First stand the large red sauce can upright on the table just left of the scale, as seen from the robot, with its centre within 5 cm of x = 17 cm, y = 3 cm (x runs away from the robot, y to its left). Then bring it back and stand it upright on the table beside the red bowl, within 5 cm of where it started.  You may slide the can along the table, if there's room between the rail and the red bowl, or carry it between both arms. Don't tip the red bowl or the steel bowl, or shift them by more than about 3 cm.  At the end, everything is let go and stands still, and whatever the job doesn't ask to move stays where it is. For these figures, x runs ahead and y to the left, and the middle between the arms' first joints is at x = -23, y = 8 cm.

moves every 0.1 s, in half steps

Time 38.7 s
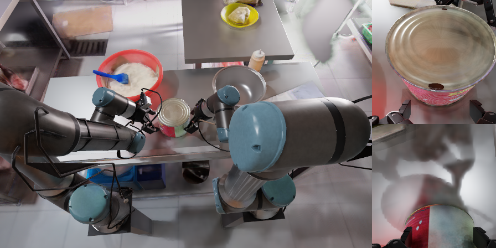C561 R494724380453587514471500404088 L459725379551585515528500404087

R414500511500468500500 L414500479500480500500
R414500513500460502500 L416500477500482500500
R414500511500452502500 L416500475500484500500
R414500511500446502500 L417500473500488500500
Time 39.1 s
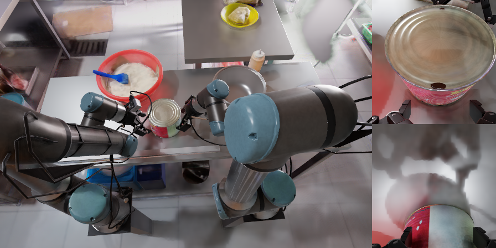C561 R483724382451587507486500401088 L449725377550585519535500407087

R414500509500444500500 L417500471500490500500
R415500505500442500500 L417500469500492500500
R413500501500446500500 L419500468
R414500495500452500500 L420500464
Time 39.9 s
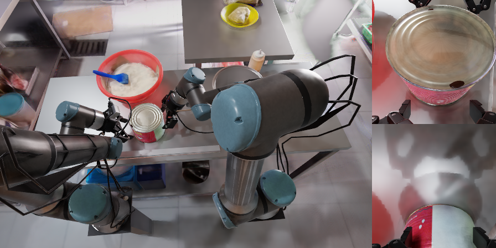C561 R463724381452587488524500403088 L429724369549585521539500408087

R415500471500490500500 L419500468500506500500
R415500469500496500500 L419500472500506500500
R415500471500504500500 L416500479500508500500
R417500473500510502500 L415498485500508500500
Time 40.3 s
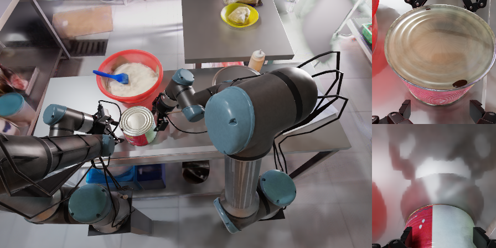C561 R453724377453587487526500403088 L419725365549585520537500407087

R418500478500516502500 L414498493500510500500
R418500482500520502500 L413498499500512500500
R417500483500524500500 L414498507500514500500
R419500488500526500500 L414498511500516498500
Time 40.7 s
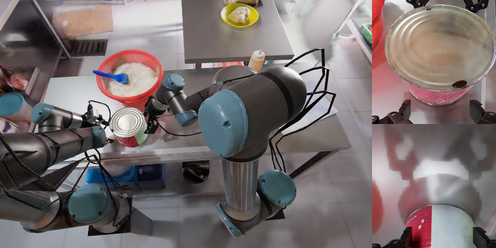C561 R443724375451587491519500402088 L409725365550585518533500406087

R419500488500526500500 L413500515500520498500
R419500490500526500500 L413500515500520498500
R419500490500526500500 L415500517500522500500
R419500490500526500500 L415500517500524500500
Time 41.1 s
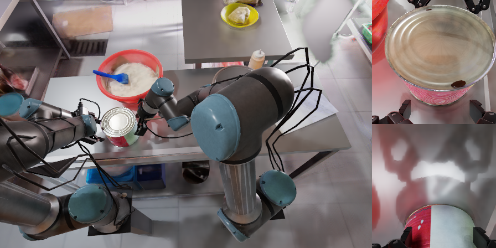C561 R434724374451587496508500400088 L398725367551585513525500403087

R417500489500524500500 L415498519500524500500
R417500489500524500500 L413500519500526500500
R416500491500522502500 L413500521500526500500
R416498493500522502500 L415500521500526500500
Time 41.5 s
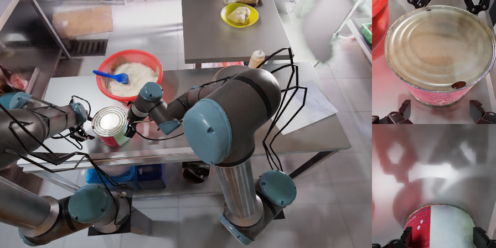C561 R424724372451587501498500400088 L388724369552585508515500401087

R418500498500520502500 L416500526500526500500
R417500500500520500500 L416500528500524500500
R419500506500518500500 L417500532500524500500
R418500510500518500500 L419500534500522500500
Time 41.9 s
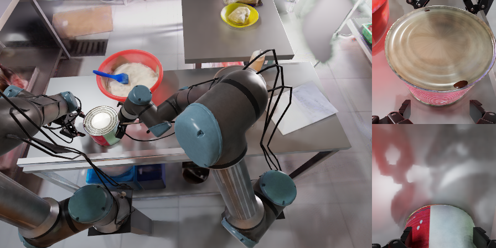C561 R414724372451587505490500401088 L378724372553585503504500400087

R420500514500516500500 L419500536500520500500
R419500518500516500500 L421500538500520500500
R419500520500516500500 L420500540500518500500
R421500522500516500500 L420500540500516500500
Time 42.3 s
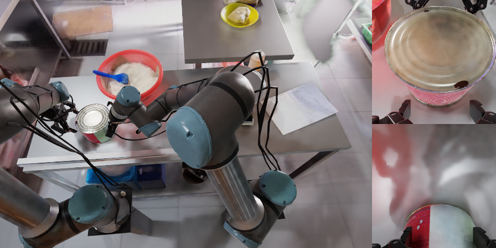C561 R405724374451587508483500401088 L369724377553585498496500400087

R427500521500514500500 L427502537500514500500
R431500519500512500500 L433502534500510500500
R445500517500510500500 L446502525500508500500
R458502513500508500500 L457502521
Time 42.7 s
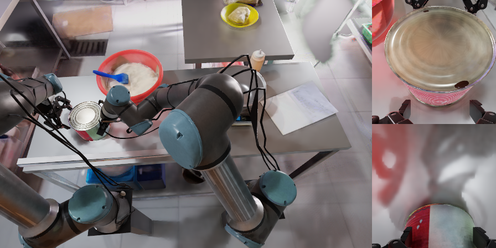C561 R396724376452587511478500402088 L361724381553585496492500400087

R473502509 L472500513
R483502506 L483500508
R492502503 L489500505
R496502501 L494502501
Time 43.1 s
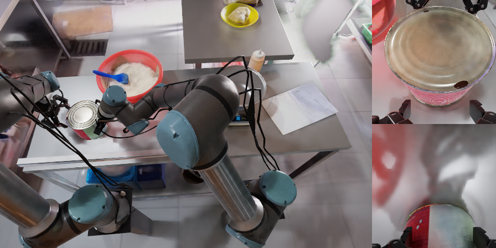C561 R394724377452587512476500403088 L358724382553585495491500400087

L496502501
hold
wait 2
R508500499 L494500501
R516500498 L486500502
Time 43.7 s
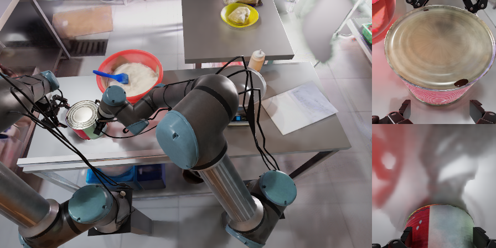C561 R394724377452587512476500403087 L358724382553585495490500400087

R527490497 L477490503
R533480496 L469482504
R535454496 L467460504
R535436496 L467442504
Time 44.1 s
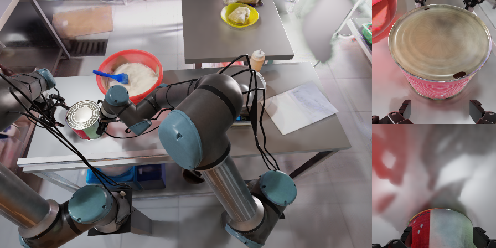C561 R397723377452587512476500403087 L354722383553585495490500400087

R539412497 L471416504
R541392497 L475392505
R555378497 L475374505
R569370497 L475364505
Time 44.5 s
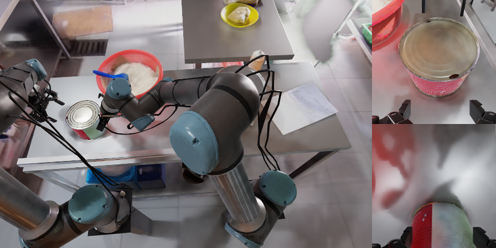C561 R402711376452587512476500403087 L351711383553585495490500400087

R589380495 L473372505
R607394495 L473380505
R605418495 L475406503
R599440494 L477426503
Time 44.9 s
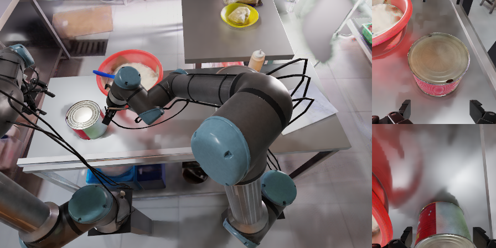C561 R413699376452587512476500403087 L348697384553585495490500400087

R571460495 L484452502
R547476496 L490470501
R527486497 L494482499
R514492500 L498490500
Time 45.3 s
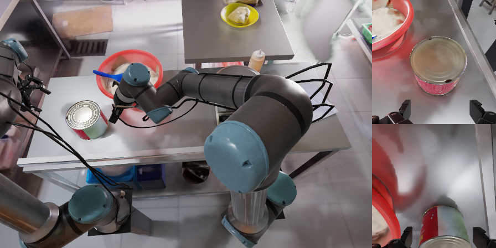C561 R420695376452587512476500403087 L346693384553585495490500400087

R508494499 L500494500
R504496501
hold
hold
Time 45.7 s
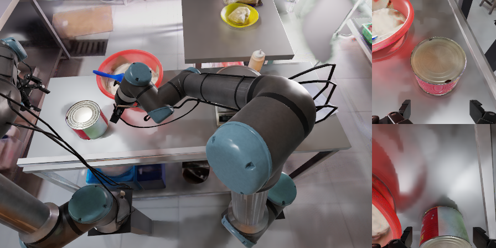C561 R421695376452587512476500403087 L346692384553585495490500400087

hold
hold
hold
hold
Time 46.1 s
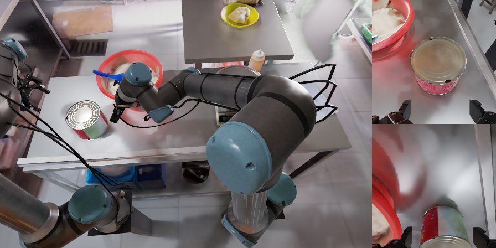C561 R421695376452587512476500403087 L346692384552585495490501400087

hold
hold
hold
hold
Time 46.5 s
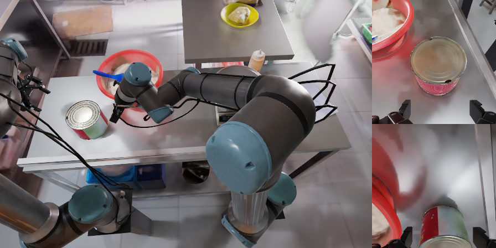C561 R421695376452587512476500403087 L346692384552585495490500400087

hold
hold
hold
hold
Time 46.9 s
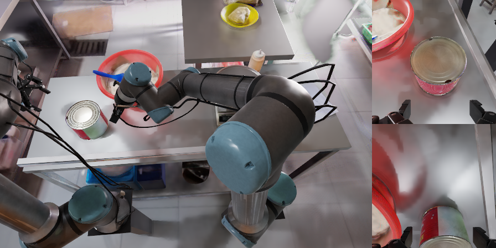C561 R421695376452587512476500403087 L346692384552585495490500400087

done
